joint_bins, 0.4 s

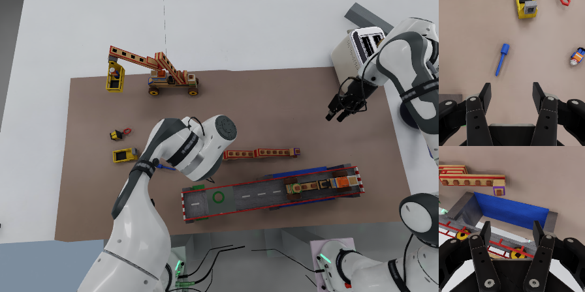R joints -8 35 9 -62 16 67 -2, 581 -322 205, -50 32 -81, 1 -93 -38, 60. L joints -41 1 9 -117 27 101 -128, 481 281 159, -1 50 -87, 100 2 0, 57. Camera 324 140 934, 23 -2 -97, -5 -100 1

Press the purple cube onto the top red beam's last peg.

128 127 128 127 128 129 129 174 128 128 128 128 128 128 128 167
